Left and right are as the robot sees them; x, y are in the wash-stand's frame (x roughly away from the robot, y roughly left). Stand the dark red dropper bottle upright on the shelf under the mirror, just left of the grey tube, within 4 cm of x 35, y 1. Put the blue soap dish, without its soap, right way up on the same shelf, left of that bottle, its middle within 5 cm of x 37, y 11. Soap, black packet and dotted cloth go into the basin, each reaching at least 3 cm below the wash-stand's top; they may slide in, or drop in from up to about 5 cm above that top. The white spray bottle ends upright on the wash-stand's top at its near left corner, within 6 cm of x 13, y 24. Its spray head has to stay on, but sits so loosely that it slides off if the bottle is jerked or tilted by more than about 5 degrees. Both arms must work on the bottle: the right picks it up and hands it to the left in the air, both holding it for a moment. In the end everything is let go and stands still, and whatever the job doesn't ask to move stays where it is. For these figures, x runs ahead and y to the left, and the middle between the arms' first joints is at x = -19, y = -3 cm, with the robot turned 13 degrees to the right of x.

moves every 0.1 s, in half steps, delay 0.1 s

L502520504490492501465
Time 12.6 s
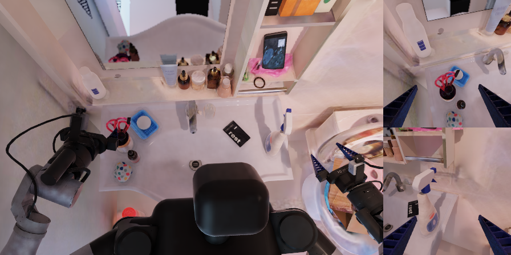C570 R615742321462526589592501540104e614695204 L425715334514560579598502481103e397684221

L503542506482484502465
L509560509475480503477
L507568511472476503495
L509572511474474503500e481484605
L509572511475472503500e486492609
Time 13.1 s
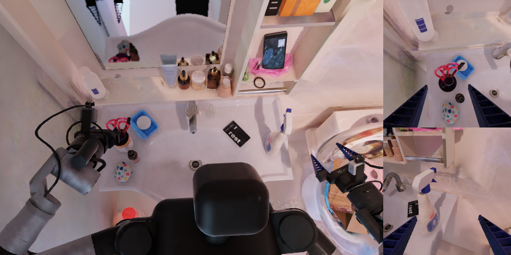C570 R615742321462526589592501540104e614695204 L426728336499574568600501499069e394678235

L513572509477472504500
L511572509480470502500
L509574507482468500500
L510574505484468500500
L510570501486470500500
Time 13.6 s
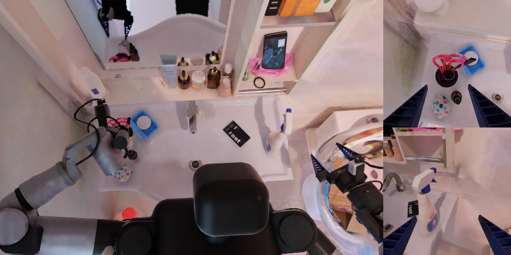C570 R615742321462526589592501540104e614695204 L429746339482584551596504527069e394677261

L510566497490470501500
L509558495494474501500
L509552491496478502500
L507544489498480502500
L507538489500484502500
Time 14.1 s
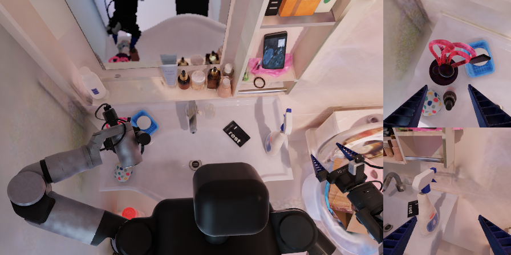C570 R615742321462526589592501540104e614695204 L432760339471587541587507549069e399680278

L505522490500492502500
L505520489500494502500
L505520490502492500500
L505520489500494500500
L501512492
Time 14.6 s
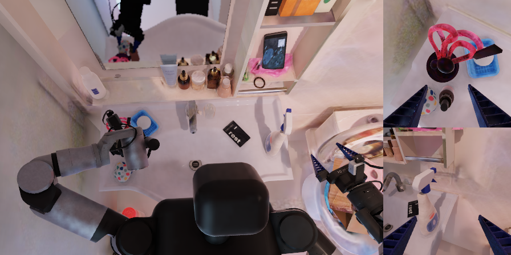C570 R615742321462526589592501540104e614695204 L433766337467586539582506557069e401682284

L501510494500496502500
L503510494
L503512492502496502500
L501512492
L503514490500496500500
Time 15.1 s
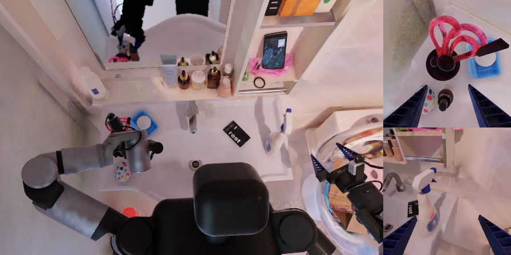C570 R615742321462526589592501540104e614695204 L434768336464585539580506560069e402684286

L503510492
L501506494
L498502496
L498502498
hold
L501524490506494503500
L506544483511488505500
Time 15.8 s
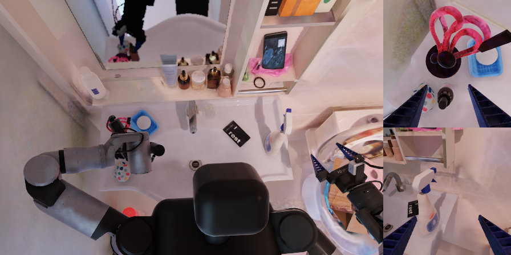C570 R615742321462526589592501540104e614695204 L434770335463584540578505562069e403686289

L514558463511484505500
L516558460515482506500
L512560465511486505500
L505560472506492505500e540538543
L497548488504494504500e531518530
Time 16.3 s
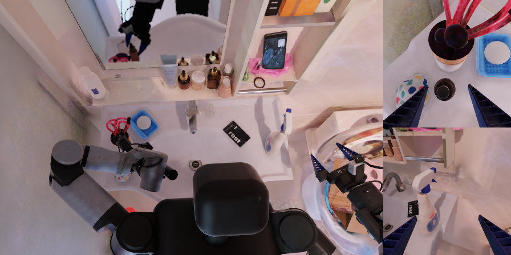C570 R615742321462526589592501540104e614695204 L437784328454577544569499573069e410697299

L494538499
L494526503
L494520499
L498510502500498500460e509492507
L500504502500498500460e509488507
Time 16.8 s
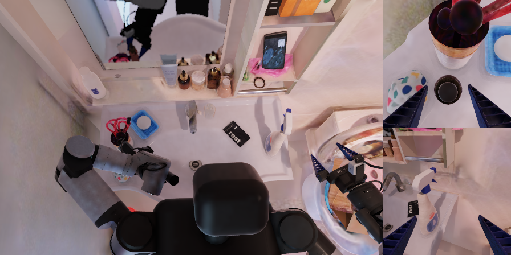C570 R615742321462526589592501540104e614695204 L436791327452576544567500574063e414701303

L500498504500500500460
L500500502500500500460
L500500502500500500460
L500500500500500500460
L503474506500502500490
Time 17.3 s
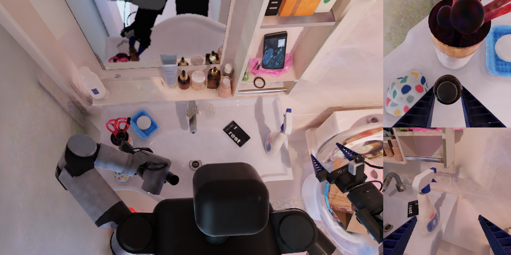C570 R615742321462526589592501540104e614695204 L436791327452576544567500574040e415699304

L507450511498504500490
L524420535498512498490
L537404548494518495490
L545396563496520496490e504412480
L547398569498522496490e510422481
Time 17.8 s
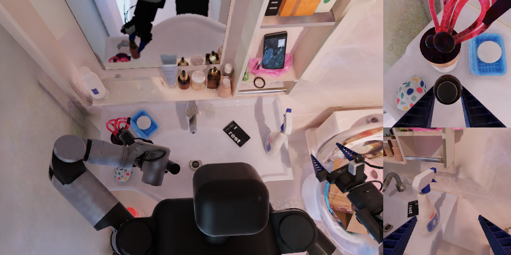C570 R615742321462526589592501540104e614695204 L441776333456579543574504567040e414687300

L545396569500524498490
L543396565500524496490
L542394561502524496490
L538392558504524496490
L539394563506528497490
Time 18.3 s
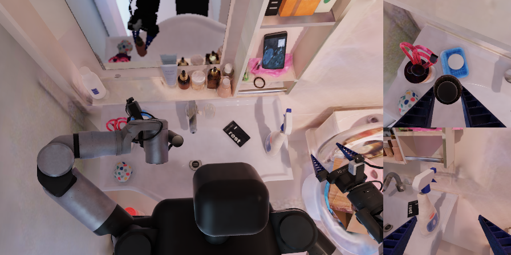C570 R615742321462526589592501540104e614695204 L451751348468581549587505549040e415673295

L539398569509530495490
L537418570507528495490
L533436570506526497490
L529456566506524499490
L528468561504520496490
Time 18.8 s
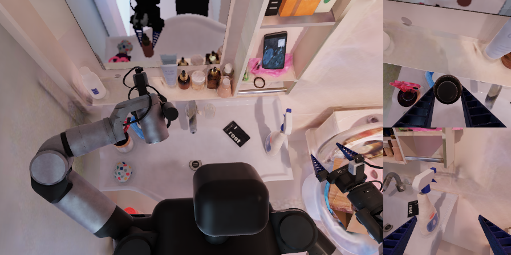C570 R615742321462526589592501540104e614695204 L460731364484579559597502524041e415668293

L516484538502512498490
L513494532502508498490
L516498536502512498490
L511498527502508498490
L508502521502506500490
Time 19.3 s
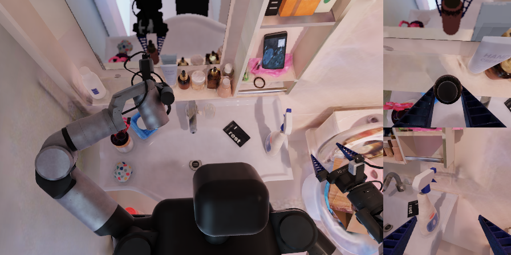C570 R615742321462526589592501540104e614695204 L464728374492578562599500512041e417669295

L510506521502508500490
L506506515
L503508510500502500490
L505512511500504500490
L501508508
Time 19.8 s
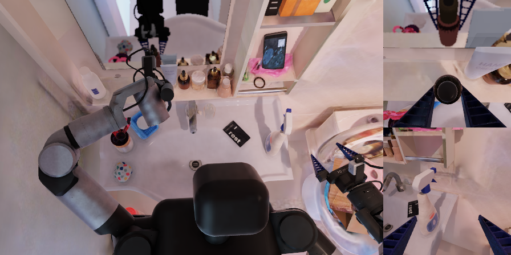C570 R615742321462526589592501540104e614695204 L466730378495578563600500508041e418670297

L500508504
L502508504
L504512504
L504512502502502498490
L502510502
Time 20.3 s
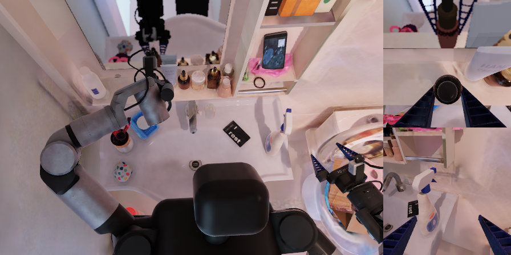C570 R615742321462526589592501540104e614695204 L466732379495577563600500507041e418671297

L498510500
L500506500
L500504498
L500504498
L500504498
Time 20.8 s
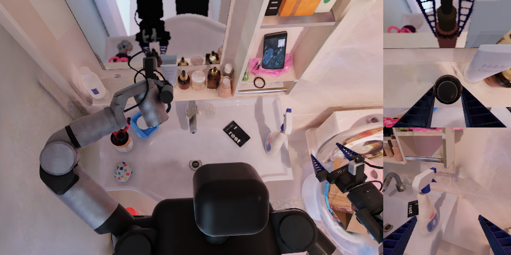C570 R615742321462526589592501540104e614695204 L466733379496577564600500506041e418672297

L500504498
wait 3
L500502498498500500522
L500502498498500500522
L500502498498500502519
hold
L499482488
L501468472502504500500
